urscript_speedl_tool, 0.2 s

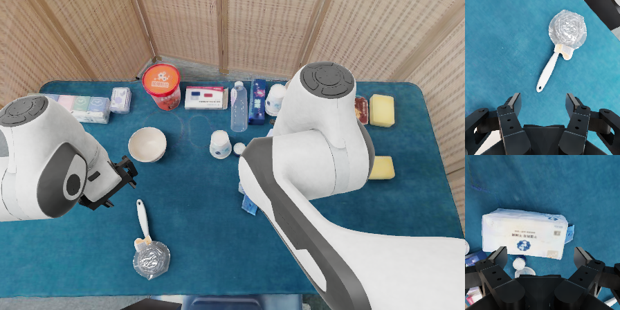R 122 622 222, -1 100 1, -40 1 -92, 85. L -269 669 157, 8 99 -14, -71 -4 -71, 58. Camera 854, 1 93 36, 100 -1 0

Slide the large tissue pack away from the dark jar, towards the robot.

speedl(in_tool([-0.117, -0.051, 0.046, -0.01, -0.01, 0.16]), a=5) # right
rq_move(0) # right
speedl(in_tool([-0.030, -0.003, 0.072, -0.02, 0.06, 0.40]), a=5) # left
rq_move(81) # left
